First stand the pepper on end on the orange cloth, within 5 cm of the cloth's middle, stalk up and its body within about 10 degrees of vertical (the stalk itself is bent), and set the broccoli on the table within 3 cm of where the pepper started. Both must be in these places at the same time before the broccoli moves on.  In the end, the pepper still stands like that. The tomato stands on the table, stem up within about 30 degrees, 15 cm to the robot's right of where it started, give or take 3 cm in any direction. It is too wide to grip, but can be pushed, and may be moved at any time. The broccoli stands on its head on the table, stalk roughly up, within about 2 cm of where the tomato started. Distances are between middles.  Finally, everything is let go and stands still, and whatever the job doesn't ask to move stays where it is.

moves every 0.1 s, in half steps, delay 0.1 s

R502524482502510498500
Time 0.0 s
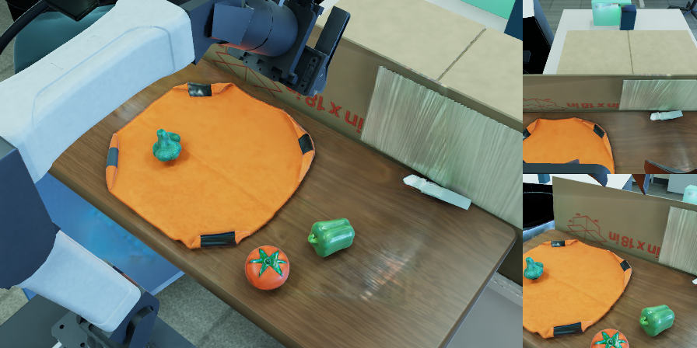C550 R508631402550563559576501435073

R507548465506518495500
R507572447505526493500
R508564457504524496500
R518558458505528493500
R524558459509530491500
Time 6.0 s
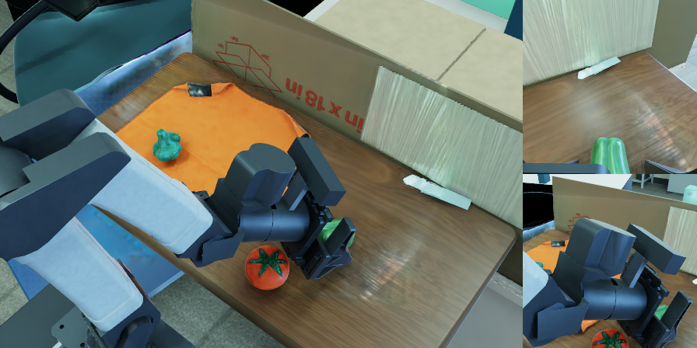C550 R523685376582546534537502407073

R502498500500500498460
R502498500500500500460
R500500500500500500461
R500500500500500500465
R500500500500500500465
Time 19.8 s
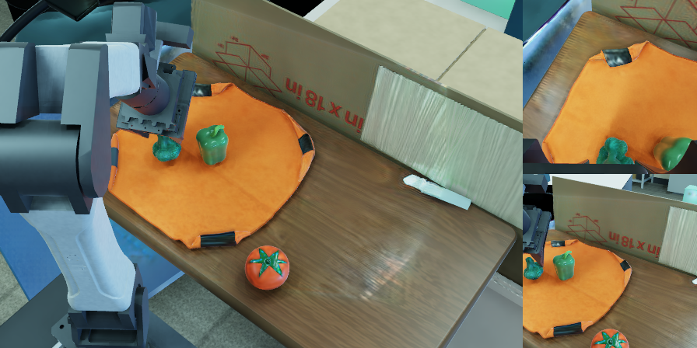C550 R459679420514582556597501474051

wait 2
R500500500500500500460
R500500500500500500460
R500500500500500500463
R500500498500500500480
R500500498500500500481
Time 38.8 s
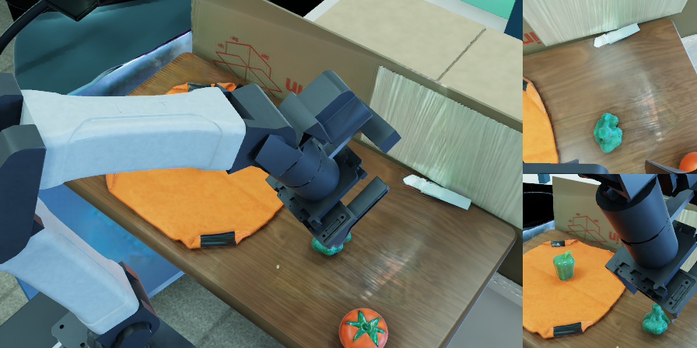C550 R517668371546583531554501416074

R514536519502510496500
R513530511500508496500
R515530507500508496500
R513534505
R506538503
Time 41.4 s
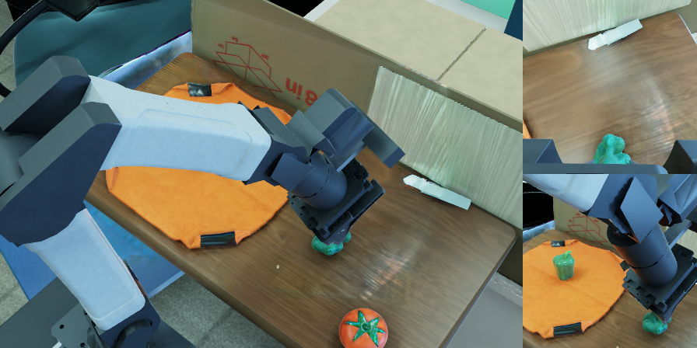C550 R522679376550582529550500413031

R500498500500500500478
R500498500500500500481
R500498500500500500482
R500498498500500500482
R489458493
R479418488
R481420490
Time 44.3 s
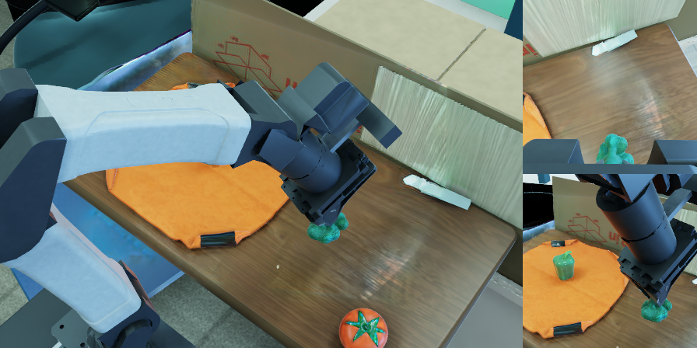C550 R518667374551580530550501413019

R428516459495500507490
R428542459491500513490
R434560460489500515490
R432566458489500515490
R440556464491502513490
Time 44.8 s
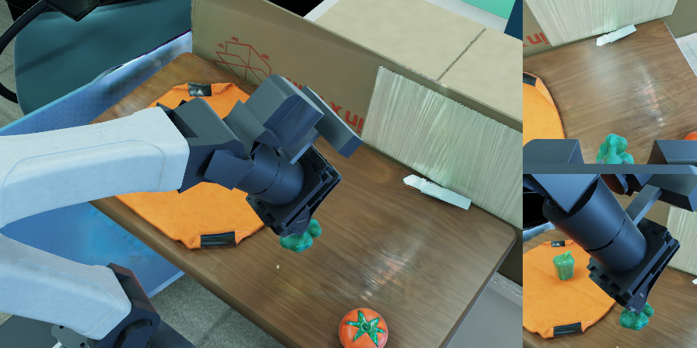C550 R508667368553578532551501414019

R451546473493502509490
R464538479495502509490
R472542483493502509490
R478544484493502511490
R480546484493504509490
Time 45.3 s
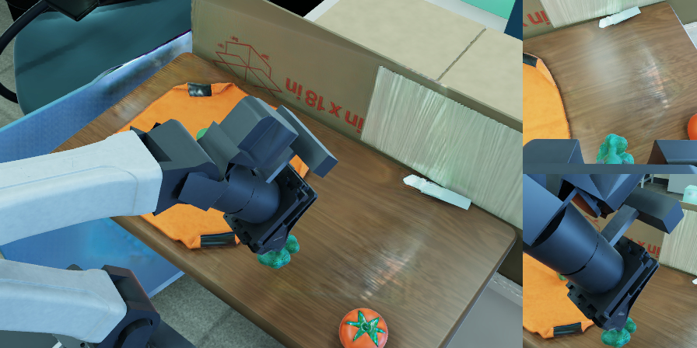C550 R502671366552579532552501414019

R485544487495504507490
R489540489496504504490
R491536493
R495530494
R495524494
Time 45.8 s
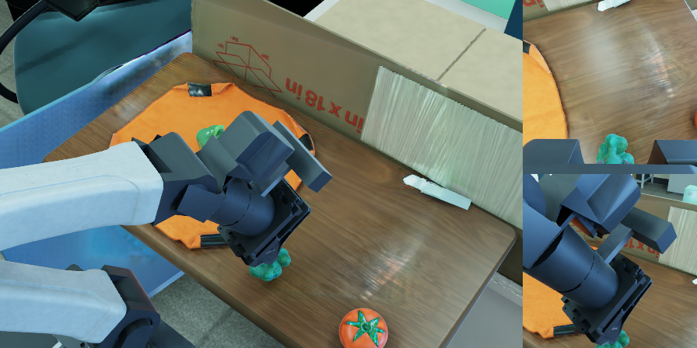C550 R499676364550581531552501414019

R497520494
R497518494
R495520492
R495520492
R495518492
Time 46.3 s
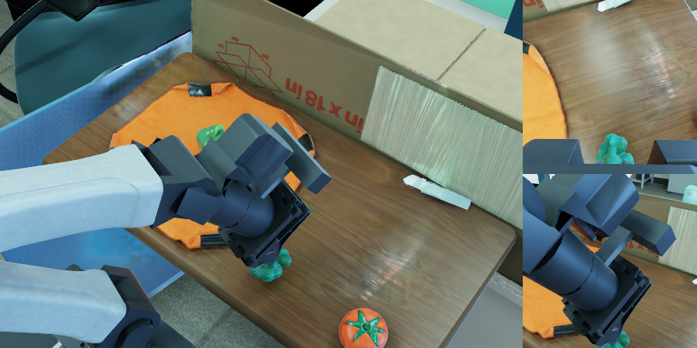C550 R499677364550581531551501414019

R498510496
R500504500
hold
hold
hold
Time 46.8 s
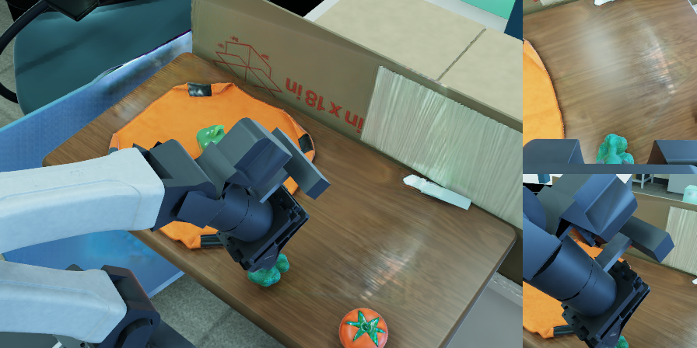C550 R499678364550581530550500414019

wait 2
R498500498500498502540
R500500498500498502540
R498468498498498504539
R496436496495498509517
R489404493489498515500
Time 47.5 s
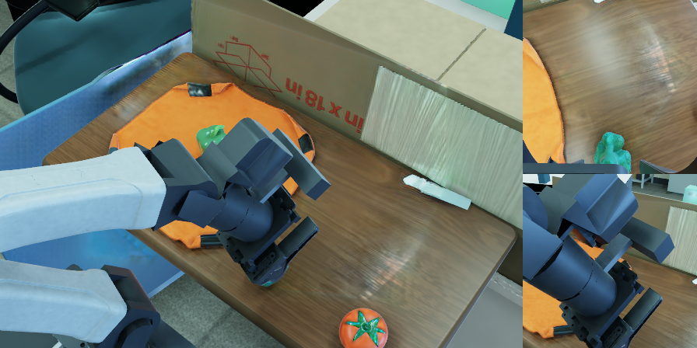C550 R499677363549582529550500414062

R483390490486498521500
R466400477481498530500
R446416465476498539500
R446452465479498534500
R453478470484498526500
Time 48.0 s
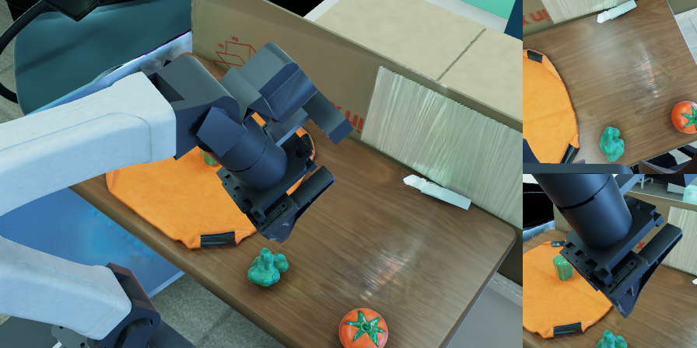C550 R500656364542588524550500414060

R461498476490498519500
R472498483493498513500
R485494491499498506500
R491492495
R496490498
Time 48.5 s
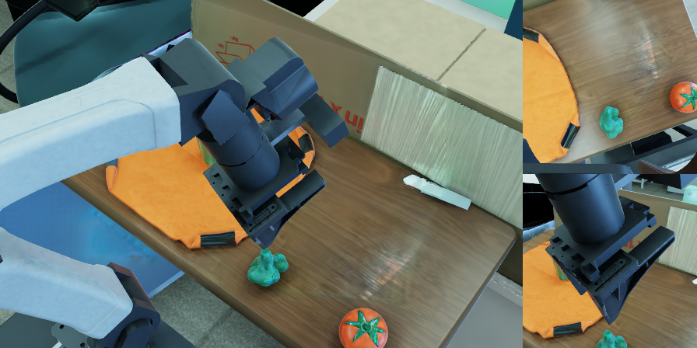C550 R495656361533593518550499414060

R500490500
R502492502
R502496500
hold
hold
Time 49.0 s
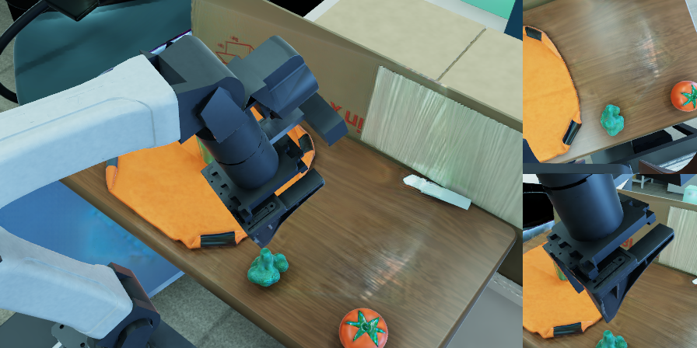C550 R494655361532593519551500414060

hold
hold
hold
hold
hold
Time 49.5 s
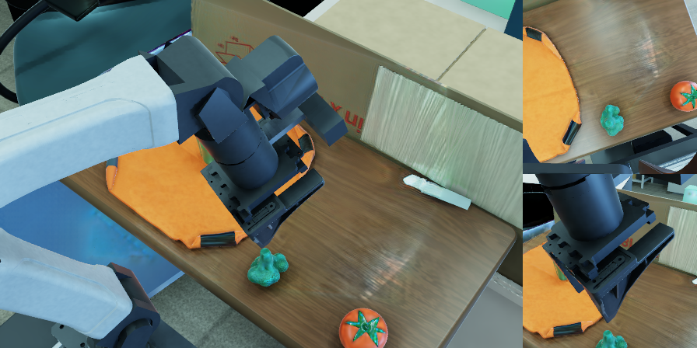C550 R494655361533593519551500414060

hold
hold
hold
hold
hold
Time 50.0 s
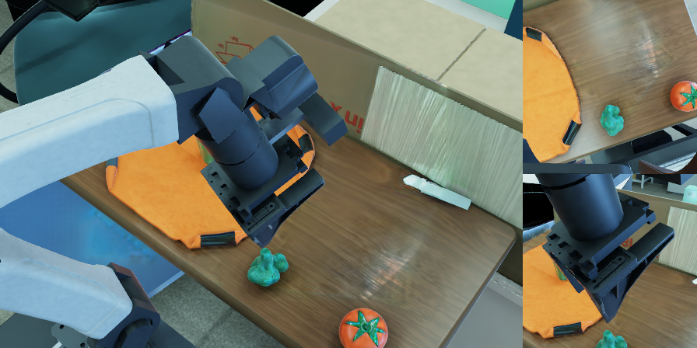C550 R494655361533592519551500414060

hold
hold
hold
hold
hold
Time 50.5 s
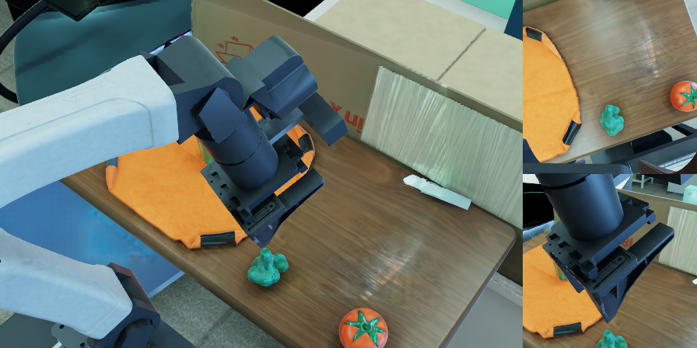C550 R494655361533592519551500414060

done
